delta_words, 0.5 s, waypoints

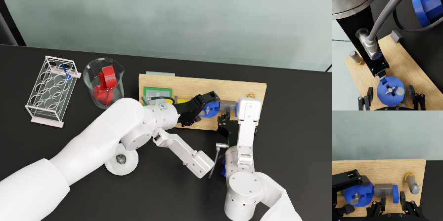R 166 900 430, 8 43 90, 100 1 -9, 27. L 93 900 447, 65 62 43, -53 79 -32, 71. Camera 1007, 0 90 44, 100 0 0

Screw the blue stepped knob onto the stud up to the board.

R left 12 up 5 near 82 tipaway 5 cw 12 tipright 2 open 44 L left 40 up 54 near 16 tipaway 0 open 1
